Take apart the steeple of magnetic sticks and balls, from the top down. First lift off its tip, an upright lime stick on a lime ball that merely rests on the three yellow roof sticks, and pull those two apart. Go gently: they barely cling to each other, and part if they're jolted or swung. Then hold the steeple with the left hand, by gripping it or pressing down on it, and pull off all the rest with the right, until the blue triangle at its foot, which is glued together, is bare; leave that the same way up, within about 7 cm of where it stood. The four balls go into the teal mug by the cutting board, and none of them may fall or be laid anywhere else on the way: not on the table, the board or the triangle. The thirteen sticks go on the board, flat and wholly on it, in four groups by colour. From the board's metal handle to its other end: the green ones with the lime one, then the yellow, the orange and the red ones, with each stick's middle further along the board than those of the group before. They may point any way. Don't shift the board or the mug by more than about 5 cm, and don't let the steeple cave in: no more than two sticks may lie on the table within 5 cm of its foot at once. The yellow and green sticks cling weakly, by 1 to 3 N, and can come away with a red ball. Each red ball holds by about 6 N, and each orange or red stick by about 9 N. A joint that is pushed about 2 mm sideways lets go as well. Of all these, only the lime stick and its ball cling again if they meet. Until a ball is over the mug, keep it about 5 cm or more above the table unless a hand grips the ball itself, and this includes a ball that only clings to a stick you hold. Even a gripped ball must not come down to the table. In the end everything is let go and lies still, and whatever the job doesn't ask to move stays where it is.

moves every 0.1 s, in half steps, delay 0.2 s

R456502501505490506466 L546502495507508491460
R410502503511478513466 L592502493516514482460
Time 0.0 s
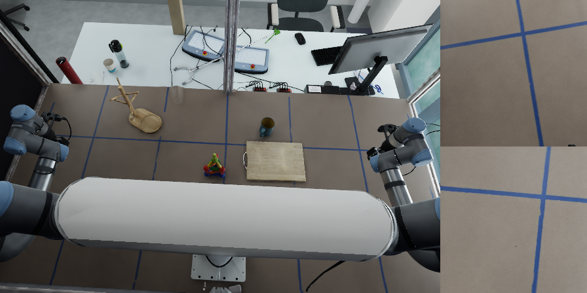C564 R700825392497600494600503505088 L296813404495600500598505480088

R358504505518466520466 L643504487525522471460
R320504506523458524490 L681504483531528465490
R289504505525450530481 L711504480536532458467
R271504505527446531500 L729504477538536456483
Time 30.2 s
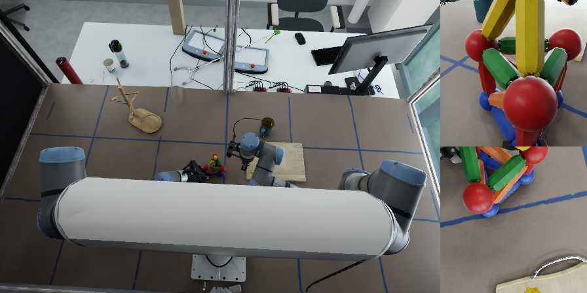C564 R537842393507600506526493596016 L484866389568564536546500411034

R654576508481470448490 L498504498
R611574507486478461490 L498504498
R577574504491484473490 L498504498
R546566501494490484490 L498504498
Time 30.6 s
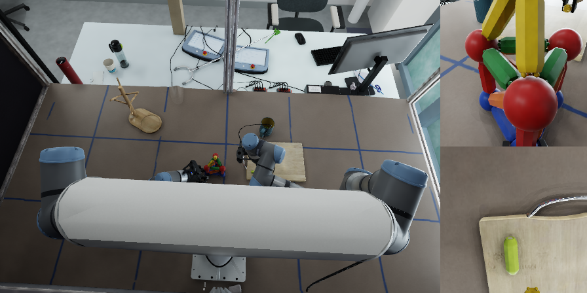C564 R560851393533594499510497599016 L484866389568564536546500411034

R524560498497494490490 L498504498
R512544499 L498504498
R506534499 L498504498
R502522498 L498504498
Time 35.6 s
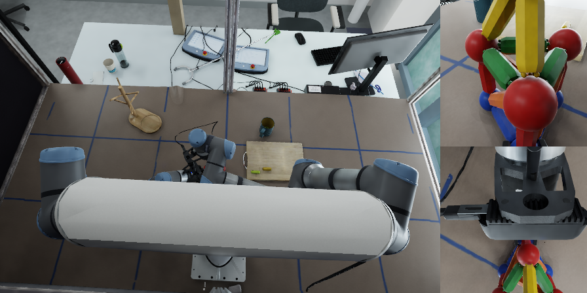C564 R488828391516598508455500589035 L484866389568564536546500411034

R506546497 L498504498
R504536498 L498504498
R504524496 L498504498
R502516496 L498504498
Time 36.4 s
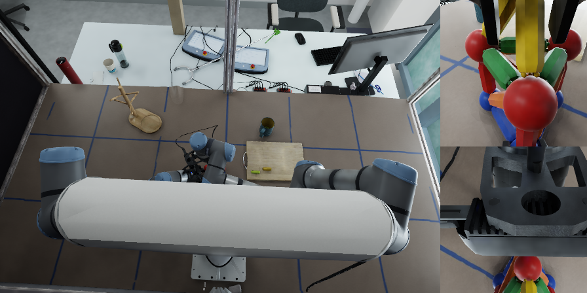C564 R488836392515599508454500589035 L484866389568564536546500411034

R502504496 L498504498
R500504496 L498504498
L498504498
L498504498
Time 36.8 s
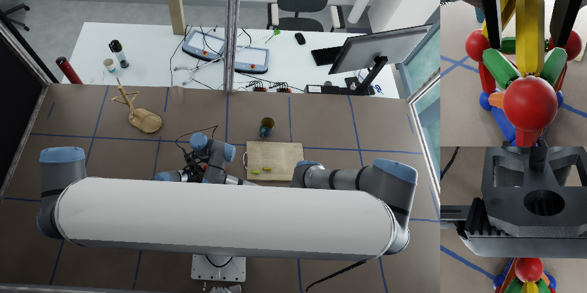C564 R488837391515599508454500589035 L484866389568564536546500411034

L498504498
L498504498
L500504498
R500498502500500500464 L498504498
R500498502500500500464 L498504498
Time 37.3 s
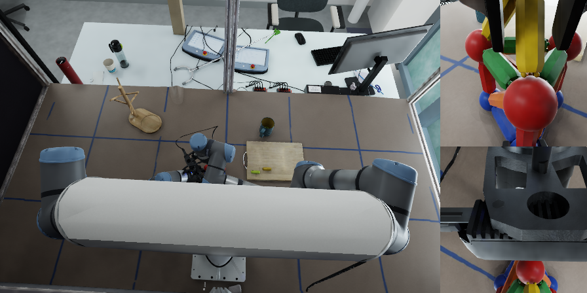C564 R488837391515599508454500589035 L484866389568564536546500411034

R500498502500500500464 L498504498
L498504498
R500498500500500500480 L498504498
R500498500500500500483 L498504498
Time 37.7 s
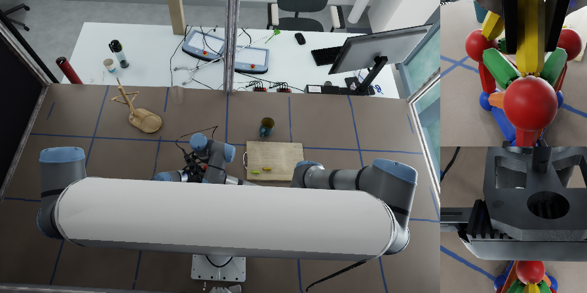C564 R488837391515599508454500589018 L484866389568564536546500411034

R500498500500500500483 L498504498
R500498500500500500483 L498504498
L498504498
L498504498
L498504498
L498504498
L498504498
L498504498
L500504498
L498504498
R500484500 L498504498
R500468500 L498504498
R510450503499504506490 L498504498
R523438506497508514490 L498504498
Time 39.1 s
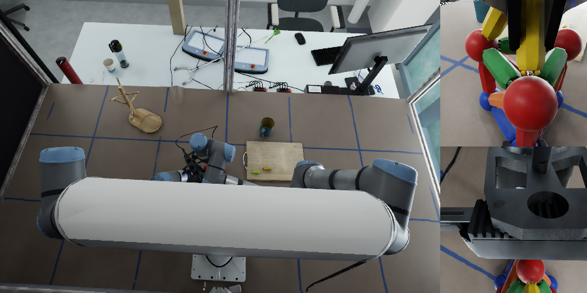C564 R488836391515599508454500589017 L484866389568564536546500411034

R560440512495514527490 L498504498
R597448520492520539490 L498504498
R640468528489526549490 L498504498
R672484535488528558490 L498504498
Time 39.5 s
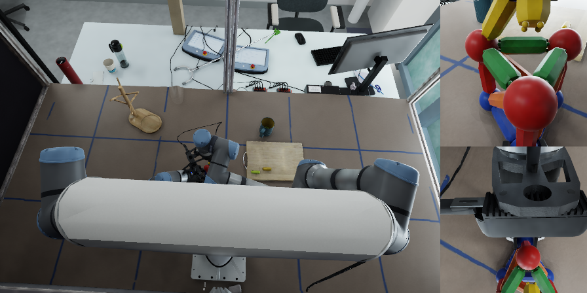C564 R491829392510599506457499590017 L484866389568564536546500411034

R695504538486532562490 L498504498
R707520541484532564490 L498504498
R709542539485532566490 L498504498
R709558539485532566490 L498504498
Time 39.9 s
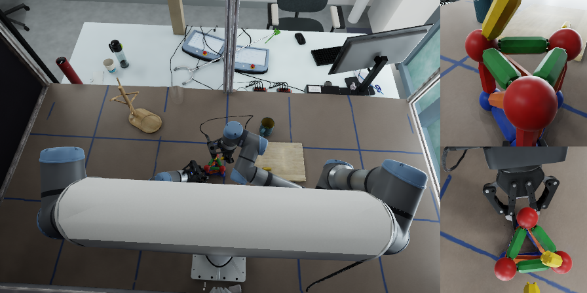C564 R509827396487599502468494595017 L484866389568564536546500411034

R707576537485532566490 L498504498
R705592535485532566490 L498504498
R700600534484532564490 L498504498
R696604532484532562490 L498504498
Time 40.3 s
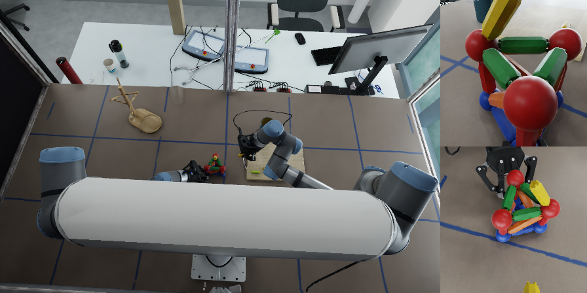C564 R532834402460592500483493598017 L484866389568564536546500411034

R674606526485528554490 L498504498
R655606522487524548490 L498504498
R618600514490518535490 L498504498
R585592507492512525490 L498504498
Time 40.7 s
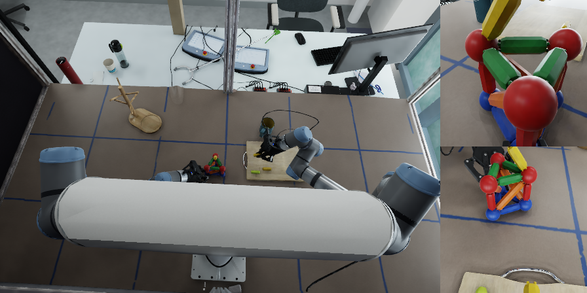C564 R553845407439579501497496600017 L484866389568564536546500411034

R551576503495508515490 L498504498
R528564501499504506490 L498504498
R516550498 L498504498
R506538495 L498504498
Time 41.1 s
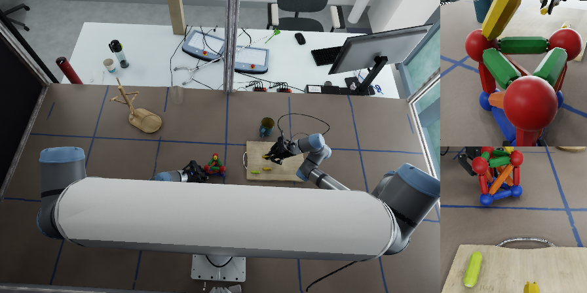C564 R565856408430571503504499600017 L484866389568564536546500411034

R504526496 L498504498
R502518496 L498504498
R502512496 L498504498
R502508496 L498504498
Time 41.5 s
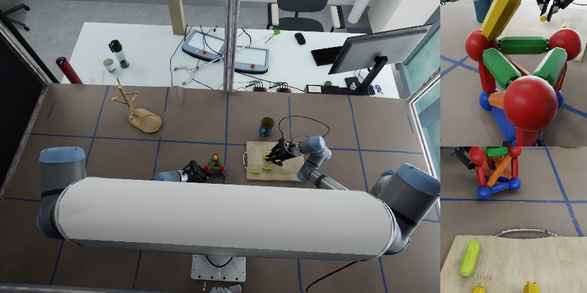C564 R566860408429571504504499600017 L484866389568564536546500411034

R500506496 L498504498
R500506496 L498504498
R500506498 L498504498
R500504498 L500504498
L498504498
